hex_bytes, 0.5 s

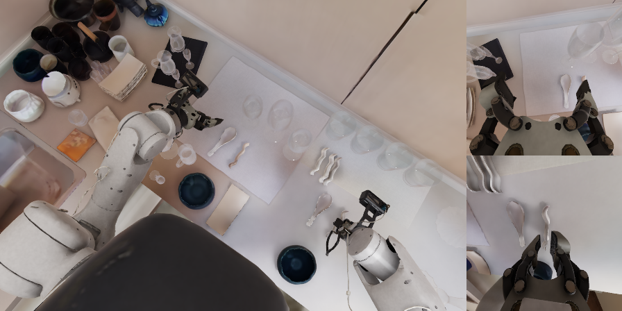R 327 908 27, 6 95 29, 78 14 -60, 19. L -81 805 372, 54 60 59, 73 3 -69, 121. Camera 955, 0 97 26, 100 0 0

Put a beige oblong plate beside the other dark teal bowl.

9187E15617E98717DFD667775CB7C88317F8807000
